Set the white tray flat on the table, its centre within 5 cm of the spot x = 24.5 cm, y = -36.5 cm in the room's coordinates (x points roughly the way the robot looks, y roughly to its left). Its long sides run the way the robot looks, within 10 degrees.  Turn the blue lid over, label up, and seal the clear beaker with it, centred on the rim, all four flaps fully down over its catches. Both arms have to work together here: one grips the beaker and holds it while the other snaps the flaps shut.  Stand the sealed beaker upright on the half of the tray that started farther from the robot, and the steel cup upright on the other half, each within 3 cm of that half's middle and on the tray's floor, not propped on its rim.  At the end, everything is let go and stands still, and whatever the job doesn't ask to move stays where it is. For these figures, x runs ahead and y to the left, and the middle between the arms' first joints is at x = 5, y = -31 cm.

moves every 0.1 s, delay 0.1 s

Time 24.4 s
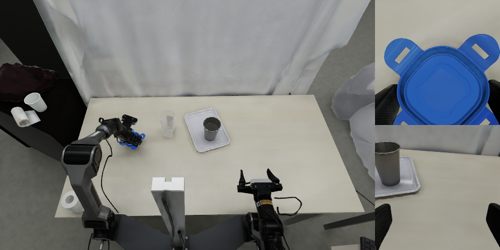C557 R565707327500529596600493503099 L426737380510597524591500459088

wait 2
R500491509491500500500 L518490504511497500490
R501482517482501499500 L535480509522495500490
R498471530478501501500 L543471496530493497490
R495467539478501502500 L541467482532493494490
R478473543479499511500 L531464463529494487490
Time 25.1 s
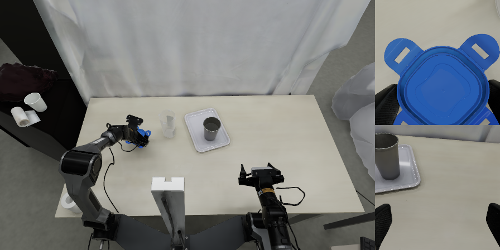C557 R565701333499547588600494505099 L436730379509589545593508464088

R463478544480498519500 L526463453527495481490
R449484539481497525500 L523458453526498476490
R439487533481497529500 L522454457526498473490
R432490525480496530500 L525448465525501470490
R429491519479496530500 L528444470524504469490
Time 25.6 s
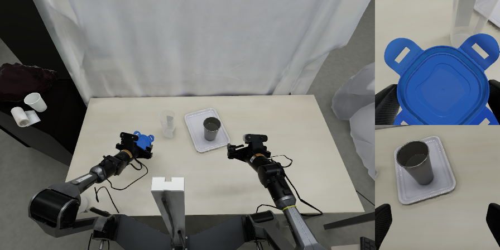C557 R548692349479566572597523508099 L446713361526562574596494471088

R428491512478497529500 L529442474522506468490
R428490507477497529500 L530441474521509468490
R430487500476497528500 L530441473519511468490
R430486496476496528500 L530441472518512469490
R432483491476496528500 L529443470515514469490
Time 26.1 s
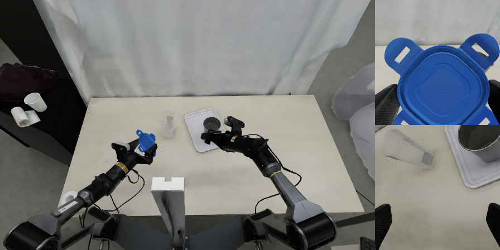C557 R519688353449571548580559498099 L457690350551522583584465458088

R434480488475496527500 L527446469513515470490
R437475486475495527500 L521455473509514474490
R439472485474495527500 L517465476507513479490
R444469483474495526500 L513474480506511484490
R447467483475495526500 L511479481505510487490
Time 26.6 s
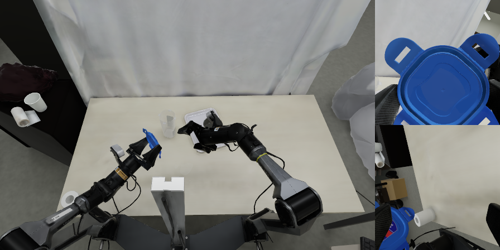C557 R494680350423559523555581477099 L466671341567488573558447439088

R459470485479495521500 L507487487503507492490
R468473488483495518500 L503495493501504496490
R476477490486496514500 L501499496
R480479491488496512500 L501500497
R487486494492497508500
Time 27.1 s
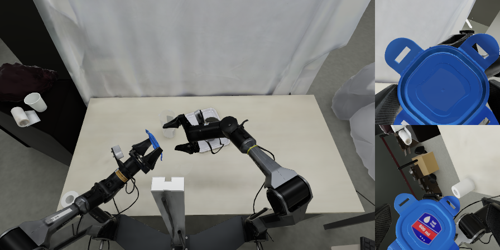C557 R480670346409541507535584458099 L469667337571481568549444433088

R492491495496497505500
R496495497498498503500
R497496497
R497496497
R497497498
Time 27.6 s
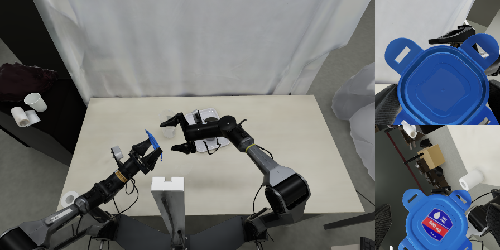C557 R478668345407537504531583455099 L469666336571480568548444433088

R498497498
R499498499
hold
hold
hold
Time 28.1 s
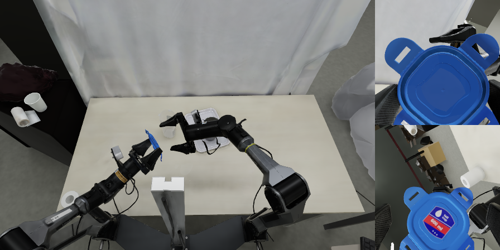C557 R478667344407536503531583454099 L469666336571480568548444433088

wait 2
R493500496
R487500492499501499500
R483500490499503499500
R484500492499504499500
R489501496500504499500
R492501497500503499500
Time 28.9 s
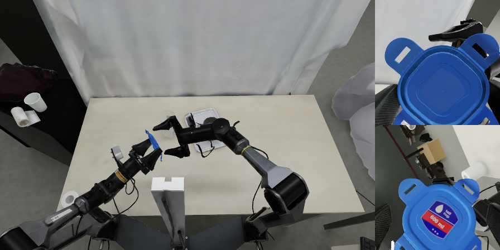C557 R472667340407536501531583454099 L469666336571480568548444433088

R494501498500503499500
R494502498
R497502499
R497502499
R496502499
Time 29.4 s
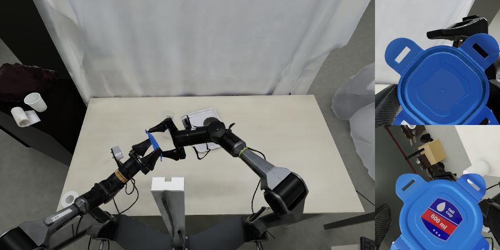C557 R468666338407535502530583453099 L469666336571480568548444433088

R495502498
R496502499
R498502501
R500502502
R501502503
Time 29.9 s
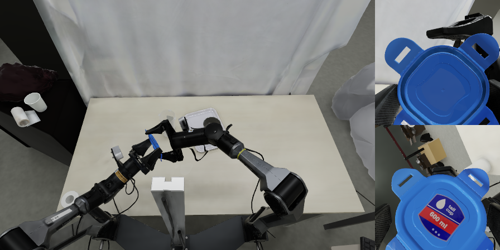C557 R466666336407536502530583453099 L469666336571480568548444433088

R502502504
R502502504
R502502504
R501502503
hold
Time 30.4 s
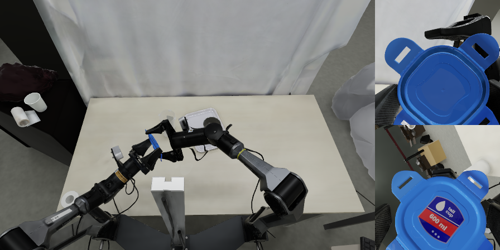C557 R466667337407536503531583453099 L469666336571480568548444433088

hold
hold
hold
hold
R500500499500500500477
R500500499500500500477
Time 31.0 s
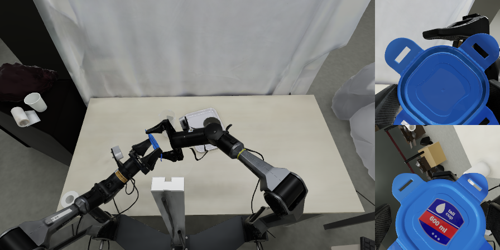C557 R466667337407537504531583453094 L469666336571479568548444433088

R501500500500500500489
R501499500500500500490
R500499500500500500490
R500499499500500500490
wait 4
L499501500500500500514
L498501499500500500512
L493500496501500500509
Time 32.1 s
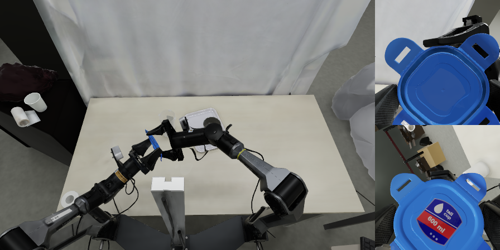C557 R467667337407537504531582452088 L469666336571479568548444433094

R500499501 L489500493
R502500502 L485502491501500501500
R504500503501499500490 L484505491501501503500
R509502505506498497490 L490518501501502510500
R515503507510497494490 L498528510502504516500
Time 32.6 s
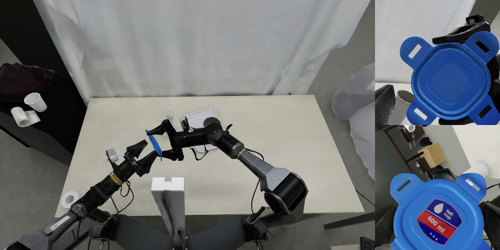C557 R467667337407537505531583453088 L464669335571482568551446433098

R520506508517494490490 L506539523504506523500
R523507509523492486490 L509551537504506528500
R526509510528490483490 L504551549506506528500
R527510510530489481490 L497549555507505527500
R529511511531489480490 L489546559506504524500
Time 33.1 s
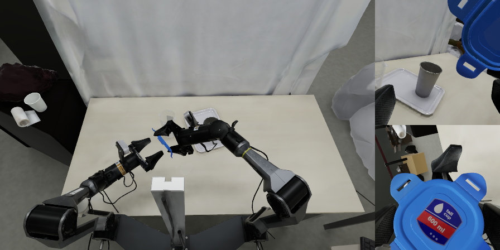C557 R475670341414550509547585478088 L465688348578506562560466428098

R529511511531489480490 L485543560506504521500
R529511512531489480490 L481544560505504520500
R529511512531489480490 L478546560504503520500
R529512513531490480490 L479543553503502519500
R528513513530490480490 L481539546503502517500
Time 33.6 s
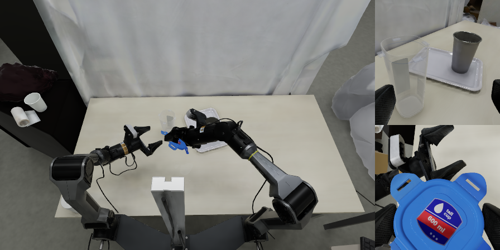C557 R486675344428566521569570520088 L460708371577525558562488422098

R524511512527491482490 L485529533502501513500
R521509511524492485490 L489521523502501510500
R515507508518494489490 L493510513501500506500
R510505506513496492490 L495504508501500503500
R505503504508497495490 L496500505
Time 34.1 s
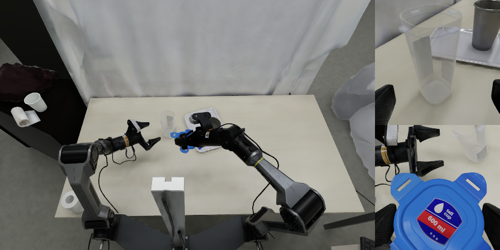C557 R495679348439571536577543546088 L456718382575535556561499420098

R502502503505498498490 L496500504
R501501502503499499490 L496499504
L496499504
L497499503
L498500502
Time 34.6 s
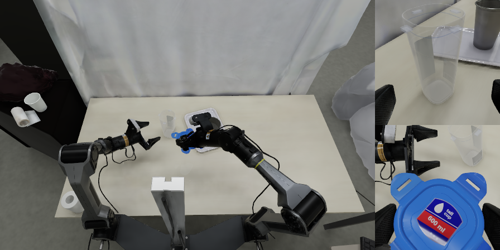C557 R496679348440570538577539550088 L455718382575535557561499420098

hold
hold
hold
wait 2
L505511506500502501500
L510523512499504501500
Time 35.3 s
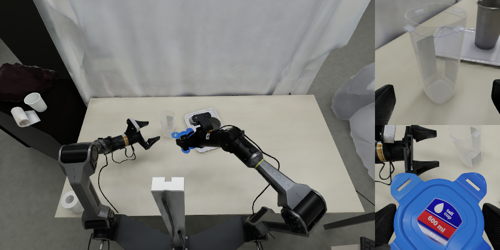C557 R496679348440570539577538550088 L455718383574536557561500421098

L515531516499506502500
L518533516499507502500
L520531515500507501500
L520529514500506501500
L520524513500505500500
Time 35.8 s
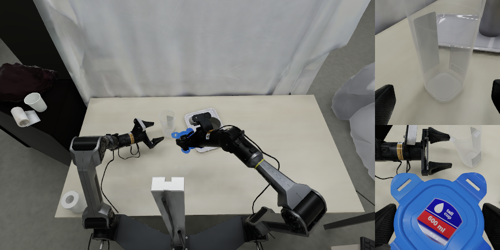C557 R496679348440570539577538550088 L459731390577538551556499417098

L520518512501504500500
L515511508
L514507507
L514504507501500498500
L514504507
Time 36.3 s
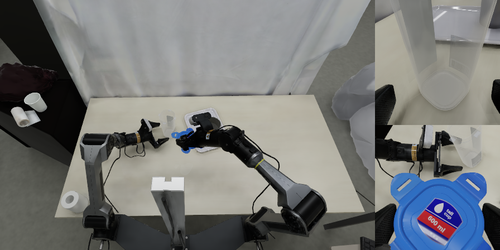C557 R496679348440570539577538550088 L465739394579539548552500414098

L511502505
L510501504
L509500504
L510501505501500498500
L510502505
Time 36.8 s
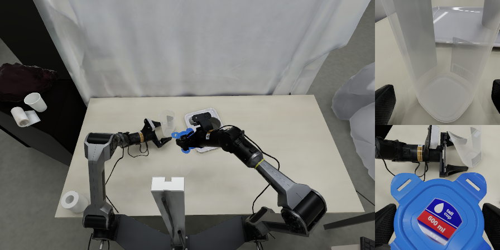C557 R496679348440570539577538550088 L469740396579538548552500414098

L510502505
L509500503
L507498502
L504498501
L503498500
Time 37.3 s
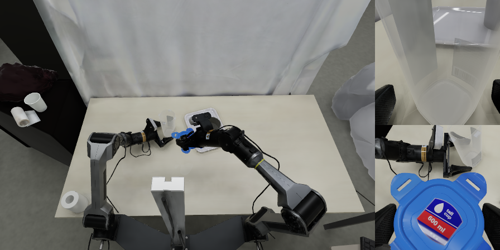C557 R496679348440570539577538550088 L471742397580537548552499414098

L503498500
L503498500
L503498500
L502499500
hold
hold
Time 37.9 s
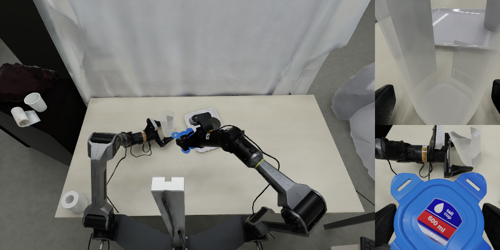C557 R496679348440570539577538550088 L471741397580536548552499415098

hold
L500499500501500500460
L500499500501500500460
L500499500500500500470
L500500499500500500485
L500500499500500500485
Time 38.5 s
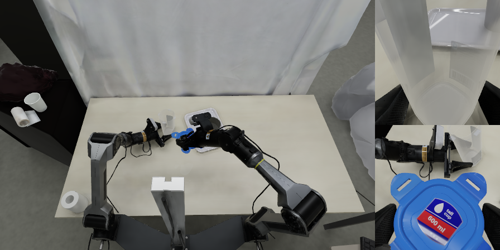C557 R496679348440570539577538550088 L471741397580536549552500415070

L501500499500500500485
L501499499
hold
L500496499
L499492500
L499485499
L499478500
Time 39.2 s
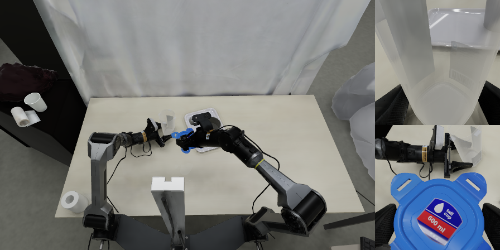C557 R496679348440570539577538550088 L472741397580536549552500415070

L500474500
L500474500
L500480499
L500485499
L500491499
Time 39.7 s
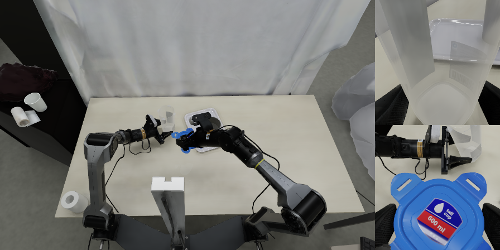C557 R496679348440570539577538550088 L472733397579536549552500415070

L499494499
L499495499
L500495499
L500495500
L499495500
L500496500
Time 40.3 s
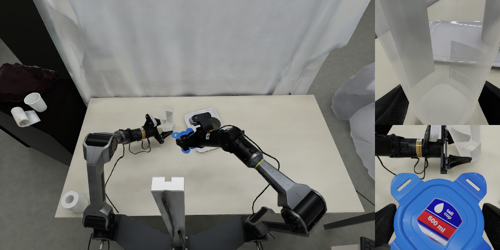C557 R496679348440570539577538550088 L472732397579536549552500415070

L499497500
hold
hold
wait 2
L511501486500498499490
L522501472500495499490
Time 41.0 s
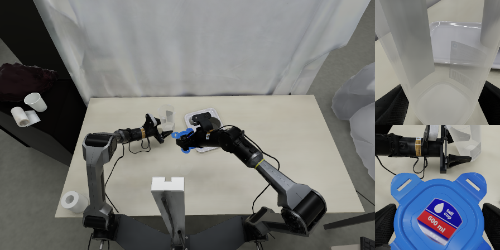C557 R496679348440570539577538550088 L472731397580536549552500415070

L532501462501493499490
L536500459501492500490
L534498460502492500490
L532498462502491500490
L528500466502492500490
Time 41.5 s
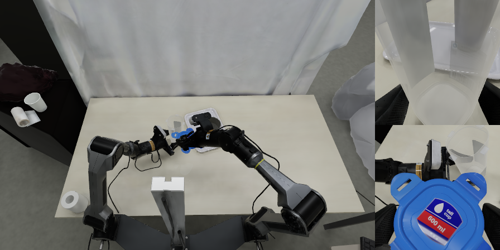C557 R496679348440570539577538550088 L484732380575537555559498420070

L526501470502492499490
L519504479502494499490
L514508487503495499490
R502506501503499498490 L507512495503497499490
R505511503505498496490 L503518498
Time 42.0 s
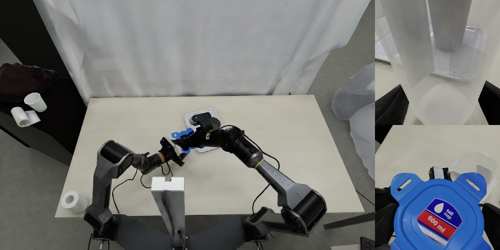C557 R496680348440570539577538550088 L493734369570537561566499425070

R511522505512496492490 L501520499
R516530507518494489490 L501518499
R519536509523493487490 L502513499
R520538511525492486490 L503509500
R515528510520494489490 L503506501
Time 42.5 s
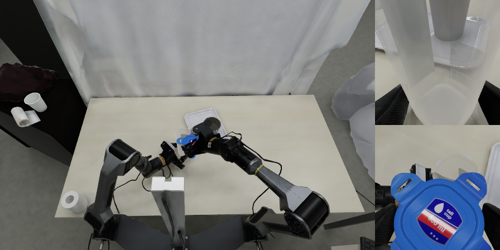C557 R502692350447570548578517561088 L493740369569537562567499426070

R510517508515495493490 L503504501
R504505505509497497490 L503502502
R501500503505499499490 L503502502
R500498502 L503501502
R500498501 L503501502
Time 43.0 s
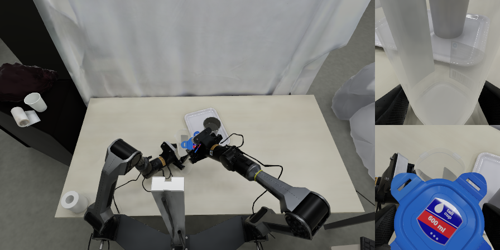C557 R506699352450567555574500567088 L493741368569537562567499426070

R500498500 L502501501
hold
hold
hold
hold
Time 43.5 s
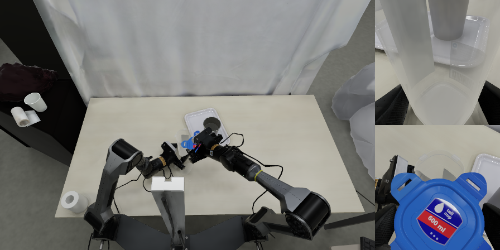C557 R506699352450566556575500566088 L493741369570536562567500425070

hold
hold
R494504508
R487508516
R481511522500501500490
R479511525
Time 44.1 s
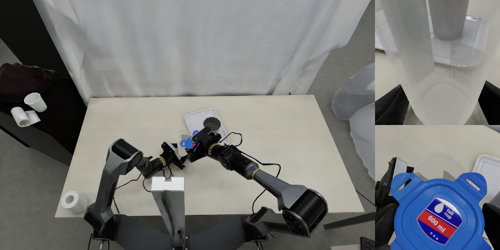C557 R504700355450566556575500566088 L493741369570536562567500425070

R479510525501502501490
R479510525
R485507518
R488508514
R489509513
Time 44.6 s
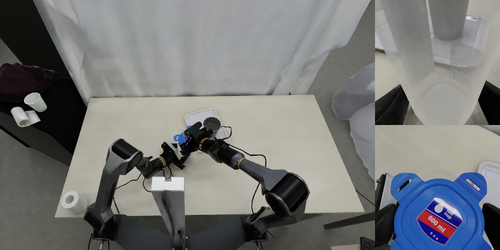C557 R497705363451566558576500565088 L493741369570536562567500425070

R489509513
R490509512
R490506512
R491503511
R493503509
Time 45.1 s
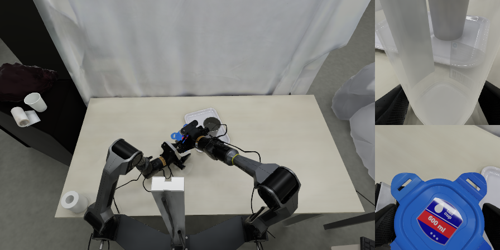C557 R493707367451565558576500565088 L493741369570536562567500425070

R494504508
R494505508498501498490
R495505507498501498490
R498507503493501494490
R500509500489500490490
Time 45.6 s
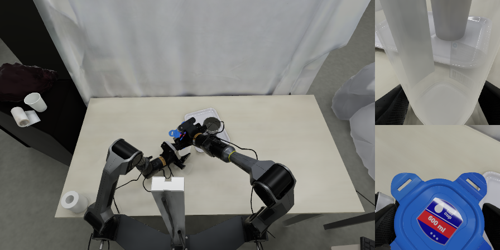C557 R491707370451565558576499565088 L493741369569535563568499426070

R501509499490500492490
R500507499493500495490
R500505499496500498490
R499504500
R499503500
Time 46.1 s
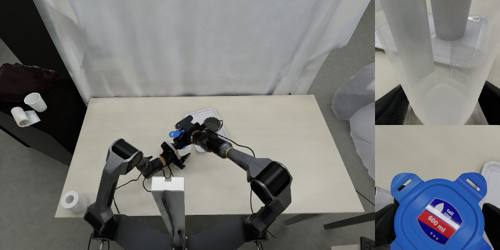C557 R491708370456573553576499565088 L493741369569535563567500426070

R499503500
R499503500
R500503500
R500503500
R500502500
